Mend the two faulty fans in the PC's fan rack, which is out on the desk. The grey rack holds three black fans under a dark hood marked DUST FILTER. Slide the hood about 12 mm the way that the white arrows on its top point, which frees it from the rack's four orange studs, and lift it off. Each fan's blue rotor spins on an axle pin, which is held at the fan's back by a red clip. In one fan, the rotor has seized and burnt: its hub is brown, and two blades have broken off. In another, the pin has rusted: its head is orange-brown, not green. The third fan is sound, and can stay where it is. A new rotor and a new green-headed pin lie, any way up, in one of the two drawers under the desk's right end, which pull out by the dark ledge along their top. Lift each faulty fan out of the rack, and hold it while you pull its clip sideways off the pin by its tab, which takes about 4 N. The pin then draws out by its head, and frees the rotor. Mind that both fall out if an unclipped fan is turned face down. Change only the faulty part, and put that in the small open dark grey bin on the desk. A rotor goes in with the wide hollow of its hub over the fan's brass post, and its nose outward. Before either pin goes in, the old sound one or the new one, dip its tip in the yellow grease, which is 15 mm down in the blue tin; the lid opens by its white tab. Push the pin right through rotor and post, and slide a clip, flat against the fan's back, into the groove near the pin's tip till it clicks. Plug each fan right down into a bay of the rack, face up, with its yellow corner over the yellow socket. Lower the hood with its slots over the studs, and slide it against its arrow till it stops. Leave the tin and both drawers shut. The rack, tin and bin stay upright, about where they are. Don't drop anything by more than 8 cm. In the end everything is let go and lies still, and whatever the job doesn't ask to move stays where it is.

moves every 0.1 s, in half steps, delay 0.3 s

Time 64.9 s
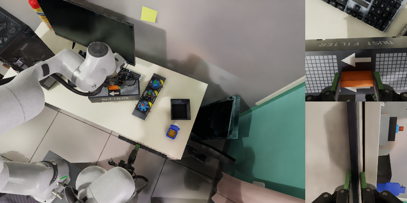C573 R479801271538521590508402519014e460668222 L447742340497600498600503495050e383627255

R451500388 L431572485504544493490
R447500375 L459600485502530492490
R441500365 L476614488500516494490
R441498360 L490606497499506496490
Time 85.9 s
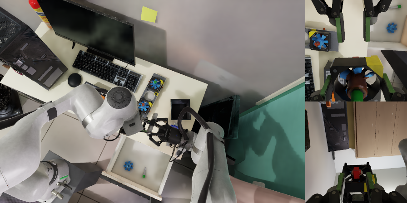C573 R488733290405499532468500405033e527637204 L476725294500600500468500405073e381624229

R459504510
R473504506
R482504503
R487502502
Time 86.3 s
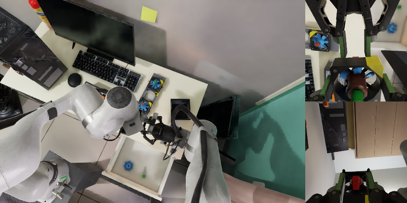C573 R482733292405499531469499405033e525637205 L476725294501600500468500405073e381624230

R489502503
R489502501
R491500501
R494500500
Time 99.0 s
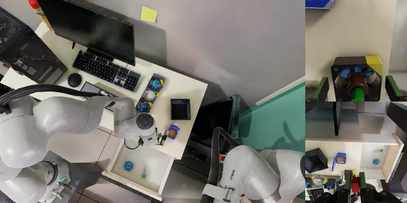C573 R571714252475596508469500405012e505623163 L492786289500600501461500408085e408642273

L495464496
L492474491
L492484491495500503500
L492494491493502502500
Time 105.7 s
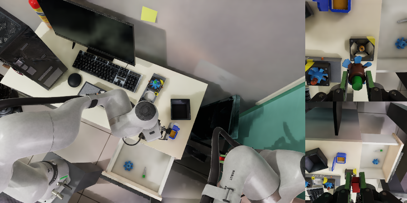C573 R571714252475596508469500405012e505623163 L497746293502600502466502406027e397631258

L680550621492456506490
L667576617494458506490
L654594613498462508490
L609622582500472508490
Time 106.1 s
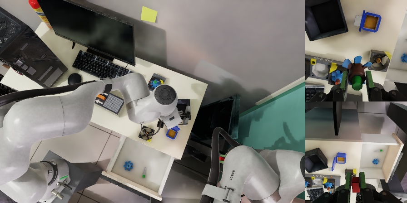C573 R571714252475596508469500405012e505623163 L518740307503600501483501402027e407641268

L570642557501480509490
L534638538503486509490
L514622528506488508490
L509590526508490507490
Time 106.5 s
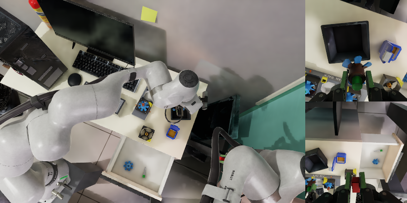C573 R571714252475596508469500405012e505623163 L534749317504600498494498400027e421657278

L507568523509492505490
L506548523509492505490
L506538521509492505490
L506536521509492505490
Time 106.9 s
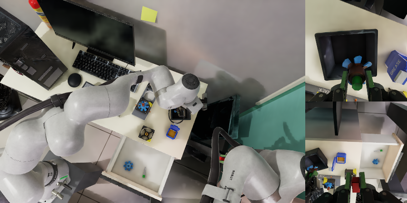C573 R571714252475596508469500405012e505623163 L537764318502600496497496400027e426666281

L506536521509494505490
L504536520508494507490
L504538520508494507490
L506534514507494504490
L505526510505496504490
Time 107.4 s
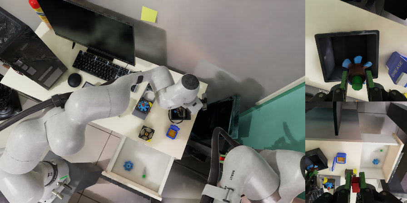C573 R571714252475596508469500405012e505623163 L537764319502600497497497400027e427667281

L505514506
L501502504
L497494503
L496492501
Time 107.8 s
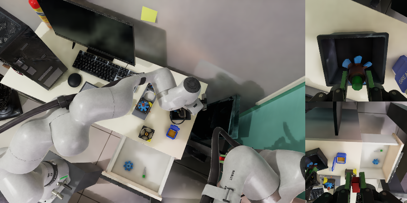C573 R571714252475596508469500405012e505623163 L538770321500600500500500400027e429670281

L492494498
L492496498
L490496497
L492496498
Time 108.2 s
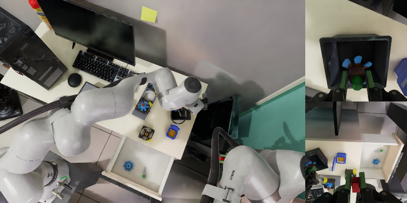C573 R571714252475596508469500405012e505623163 L539769321501600501500501400027e430671281

L492496498
L494496498
L495496496
L495496496
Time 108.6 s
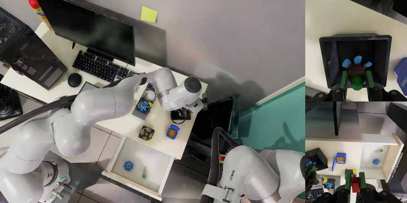C573 R571714252475596508469500405012e505623163 L538769321500600500500500400027e430671281

L495498496
L495500496
L495502496
L497502497
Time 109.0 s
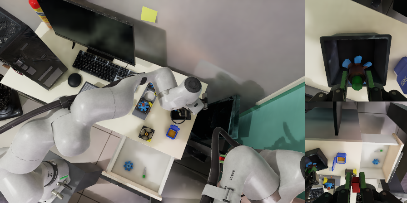C573 R571714252475596508469500405012e505623163 L538769321500600501500501400027e429671281

hold
hold
hold
hold
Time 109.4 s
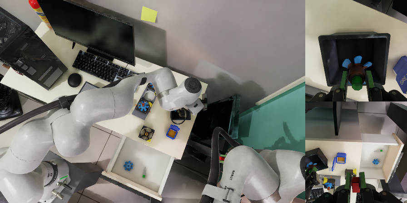C573 R571714252475596508469500405012e505623163 L538769321499600500500500400027e429670281

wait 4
L504520501
L507538504
L509556505
L514568509
L517574507
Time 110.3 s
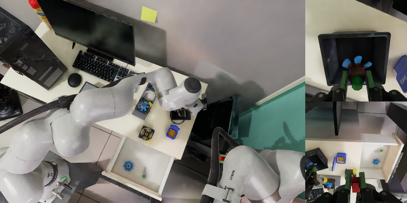C573 R571714252475596508469500405012e505623163 L537770321499600500500500400027e429671281

L517574505
L520562504
L520550504
L521532507
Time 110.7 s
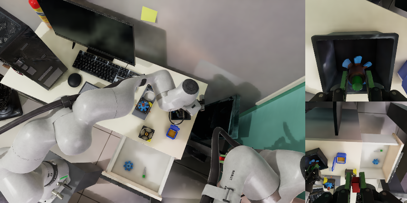C573 R571714252475596508469500405012e505623163 L536778321499600499500499400027e430673282

L520520508
L520512508
L520512508
L520512508
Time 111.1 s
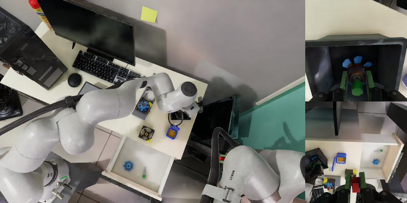C573 R571714252475596508469500405012e505623163 L536783321499600499500499400027e431676282

L520512508
L520510508
L519508508
L512504508
L506500506
L501498504
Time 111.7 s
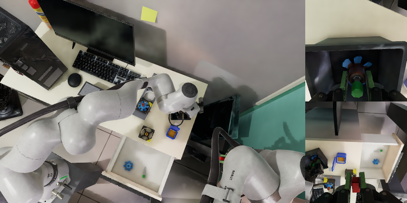C573 R571714252475596508469500405012e505623163 L538784321499600500499500400027e432678282

hold
L496498499
L494498498
L494498498
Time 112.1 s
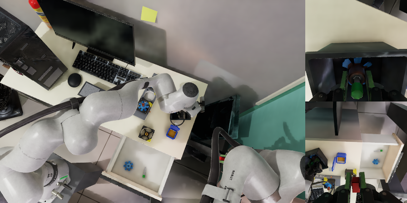C573 R571714252475596508469500405012e505623163 L539784322500600501500501400027e433679282

L494498498
L494498498
L494498498
L494498498
L494498498
L494498498499502502514
L494498498499502502514
L494498498499502502514
L496498499500502500509
L500480500
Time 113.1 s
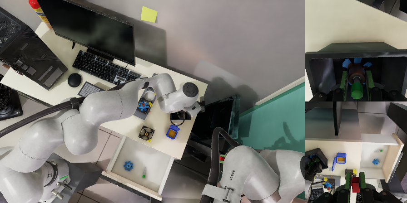C573 R571714252475596508469500405012e505623163 L539784322500600501500501400033e433679282

L501462498
L501434498
L499412497
L496384492
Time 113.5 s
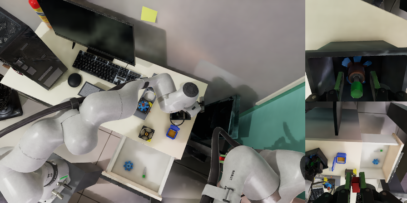C573 R571714252475596508469500405012e505623163 L539784322500600501500501400042e432678282

L495366488
L466378456494486498508
L436396424492472498508
L398440391492458498507
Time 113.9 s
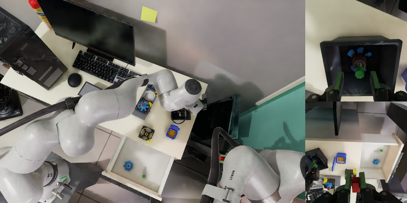C573 R571714252475596508469500405012e505623163 L539769323499600504499504400042e430671280

L369472369494450500500
L353492360496444499500
L345500358497442497500
L345500360499440496500
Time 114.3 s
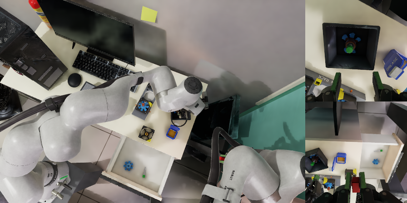C573 R571714252475596508469500405012e505623163 L531756313499600501514502401049e423657275

L345496364499438496500
L349492367499438496500
L354490369502438494500
L359488373502438492500
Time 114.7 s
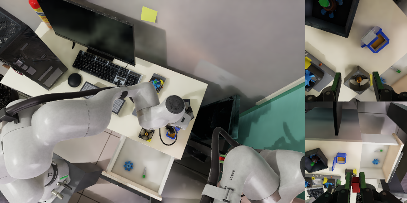C573 R571714252475596508469500405012e505623163 L514757295497600500537501407050e412641266

L361488373504440493500
L365488376504440493500
L366488377504440493500
L374488386507442492500
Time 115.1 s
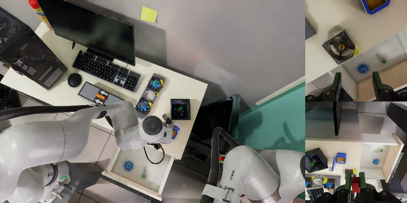C573 R571714252475596508469500405012e505623163 L491757273496600498565501424050e396629249

L383490392507444492500
L403510413507452490500
L425530433507460490500
L456548461505472489500
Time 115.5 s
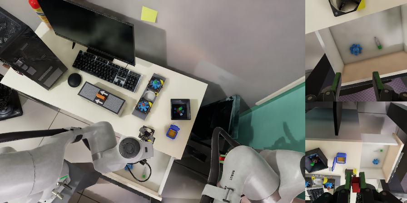C573 R571714252475596508469500405012e505623163 L472758254495600497583503445050e382625233

L479556479503480490500
L499548491500486492500
L511538493498490493500
L516526495498492493500
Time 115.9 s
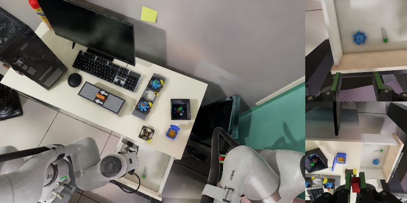C573 R571714252475596508469500405012e505623163 L462763247496600500590503456050e374624225

L518516495497494495500
L518508497499494496500
L518504497500494494500
L520502498500494494500
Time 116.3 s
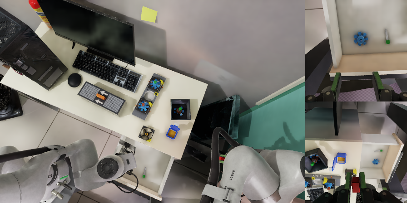C573 R571714252475596508469500405012e505623163 L460768246497600500591502459050e376624226

L517502499500494494500
L513504498
L509504499
L505504497
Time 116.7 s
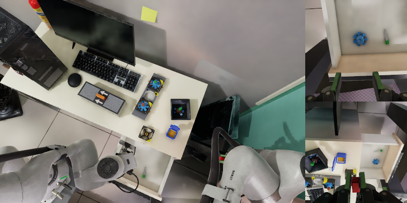C573 R571714252475596508469500405012e505623163 L461768246499600500592501460049e377624227

L503502499
hold
hold
L503498499
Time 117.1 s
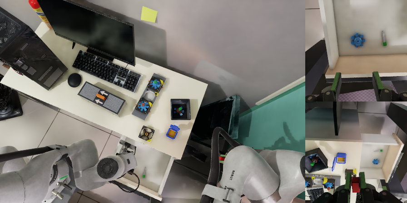C573 R571714252475596508469500405012e505623163 L462769246500600500592500461049e378624227

L503498499
L503498499
L503498499
L503498499
L503498499
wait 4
L501518498
L501538498
L501588496
L501632498
L498666493
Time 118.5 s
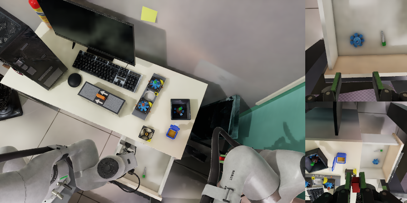C573 R571714252475596508469500405012e505623163 L463769245500600500592500461049e380624229

L497684482491500503500e696586665
L499680483489500503500e693602627
L500674487491500503500e688612577
L497650491496502505500
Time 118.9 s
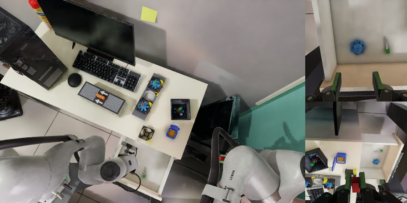C573 R571714252475596508469500405012e505623163 L463784246502600504592500461049e396629242

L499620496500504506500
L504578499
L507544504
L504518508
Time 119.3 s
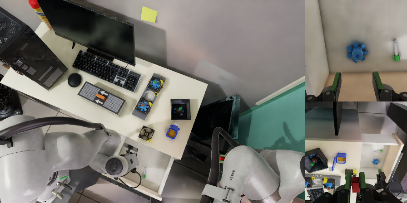C573 R571714252475596508469500405012e505623163 L462805245500600499593499463049e416640254

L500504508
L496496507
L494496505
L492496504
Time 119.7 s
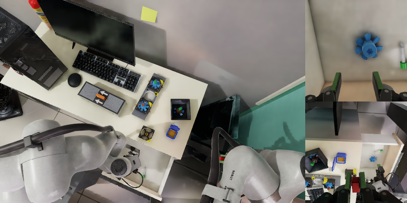C573 R571714252475596508469500405012e505623163 L464814244499600499592501462049e426648253

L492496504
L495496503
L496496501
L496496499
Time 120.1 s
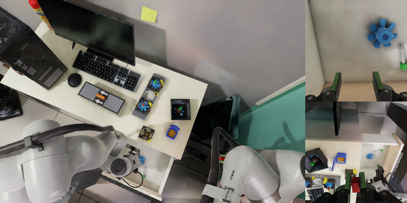C573 R571714252475596508469500405012e505623163 L463813245499600500592501461049e426648252

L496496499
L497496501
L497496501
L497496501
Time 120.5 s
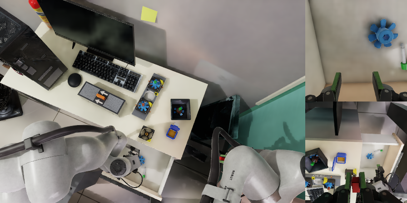C573 R571714252475596508469500405012e505623163 L463814245499600500592501460049e426648252

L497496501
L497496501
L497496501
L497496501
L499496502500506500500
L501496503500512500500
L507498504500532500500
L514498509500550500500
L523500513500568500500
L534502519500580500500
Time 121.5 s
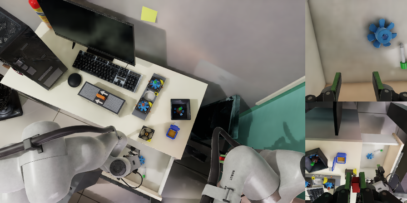C573 R571714252475596508469500405012e505623163 L463813244500600500590500456049e426647252

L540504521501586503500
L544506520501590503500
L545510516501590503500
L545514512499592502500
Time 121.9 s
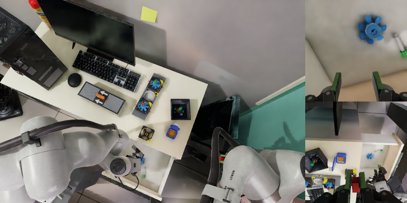C573 R571714252475596508469500405012e505623163 L466812246500600500569500427049e424647257

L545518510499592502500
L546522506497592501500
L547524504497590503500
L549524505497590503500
